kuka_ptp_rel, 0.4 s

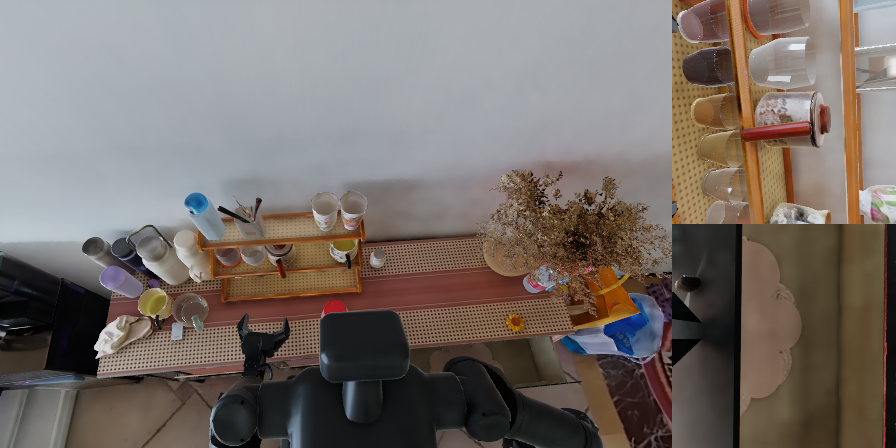R joints 43 -62 66 -68 -67 -65 -9, 0 -476 142, 69 4 -72, 6 -100 0, 0. L joints 71 9 7 -148 7 2 -2, 250 237 409, 95 -12 -29, -13 -99 -2, 107. Camera 6 55 1490, 44 -3 -90, -4 -100 1

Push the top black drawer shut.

R: PTP_REL {A1 -4.13, A2 -4.72, A3 -0.95, A4 -7.18, A5 0.22, A6 6.27, A7 -2.47}
L: GRIP(106.6)
